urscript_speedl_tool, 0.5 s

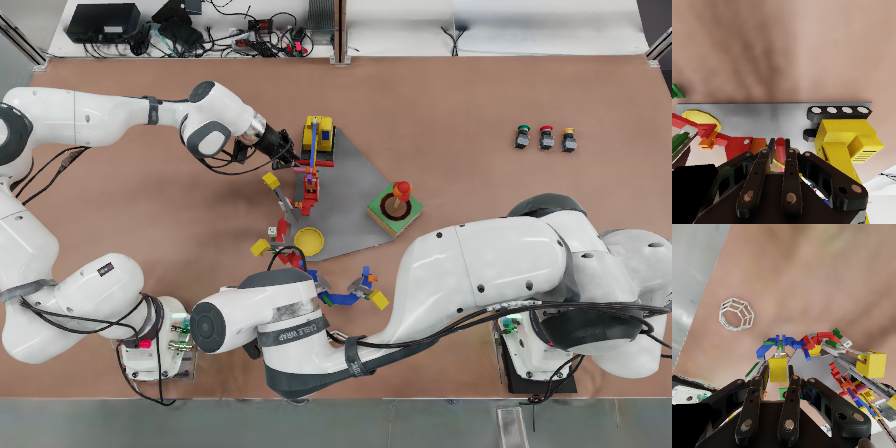R -86 814 128, 26 93 27, -65 -4 76, 31. L -127 944 551, 52 85 -4, 7 0 100, 16. Camera 1058, 0 94 34, 100 0 0

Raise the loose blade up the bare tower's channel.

speedl(in_tool([0.001, 0.000, 0.001, 0.00, 0.00, 0.00]), a=5) # right
rq_move(142) # right
speedl(in_tool([0.000, 0.000, 0.000, 0.00, 0.00, 0.00]), a=5) # left
rq_move(254) # left
